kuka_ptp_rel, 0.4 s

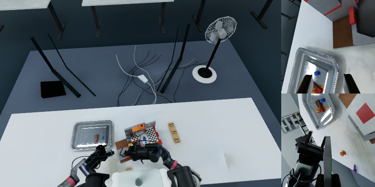R joints -24 -26 35 -118 -56 49 -18, 250 85 170, 16 87 -46, -44 -35 -83, 8. L joints 6 66 -17 -125 19 20 117, 311 249 117, 66 -38 -64, -74 -22 -64, 46. Camera -96 -14 1426, 57 -3 -82, -8 -100 -2

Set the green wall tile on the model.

R: GRIP(0.0)
L: PTP_REL {A1 3.94, A2 -7.45, A3 -0.51, A4 1.02, A5 -6.69, A6 -8.79, A7 2.71}
L: GRIP(46.1)
